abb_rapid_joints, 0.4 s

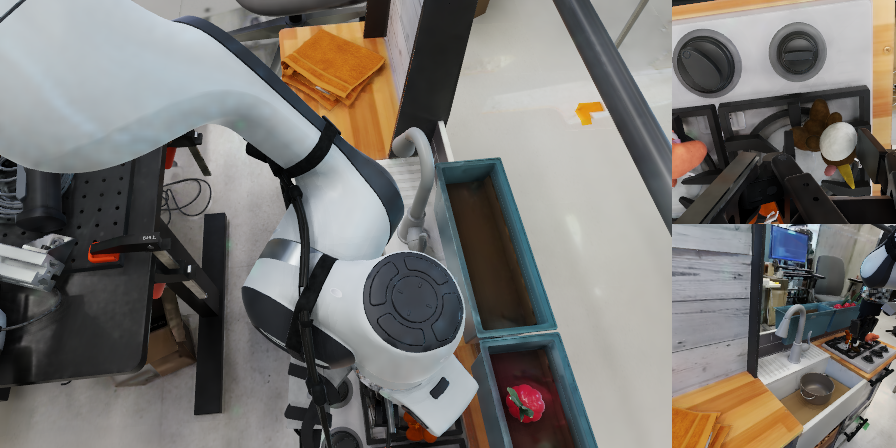R joints -19 64 -6 -78 9 143 -25, 648 -289 76, 0 0 -100, 7 100 0, 50. Camera 589 -370 701, 2 45 -89, 100 -6 -1
MoveAbsJ [-19.1,64.2,-6.0,-78.1,9.3,142.9,-25.2], vmax, fine, tool0;
g_MoveTo 49.6;

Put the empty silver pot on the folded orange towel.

MoveAbsJ [-16.3,53.8,-7.0,-89.7,9.9,144.4,-21.1], vmax, fine, tool0;
